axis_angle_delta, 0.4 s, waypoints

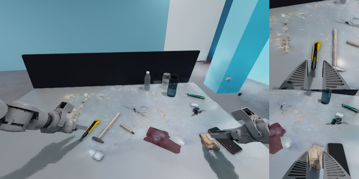R 256 -420 95, 55 19 -81, 33 -94 0, 45. L 324 335 92, 55 -15 -82, -26 -96 -1, 50. Base. Camera -119 25 607, 86 -1 -51, -2 -100 -1

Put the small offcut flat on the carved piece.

right position: -3.0 -0.8 5.6; rotation: 0.64 0.74 -0.18 0.5; gripper: 4.6
left position: 0.0 0.0 0.0; rotation: 0.52 -0.20 -0.83 0.1; gripper: 5.0
base: 0.0 0.0 0.0
